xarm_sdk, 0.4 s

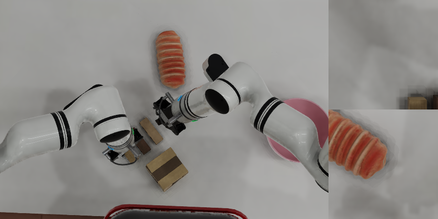R 340 32 42, 3 36 -93, -74 -62 -26, 0. L 272 110 24, 0 0 -100, 65 -76 0, 21. Camera 104 15 1061, 25 1 -97, 4 -100 0
right.set_servo_cartesian([340.4, 31.6, 42.5, -164.3, 14.2, -46.1])
right.set_gripper_position(0)
left.set_servo_cartesian([272.3, 110.1, 24.2, -179.9, 0.0, 40.3])
left.set_gripper_position(288)

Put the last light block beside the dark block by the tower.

right.set_servo_cartesian([339.9, 30.8, 41.5, -164.4, 14.2, -46.1])
left.set_servo_cartesian([274.0, 111.1, 17.2, -179.9, 0.0, 39.8])
left.set_gripper_position(495)
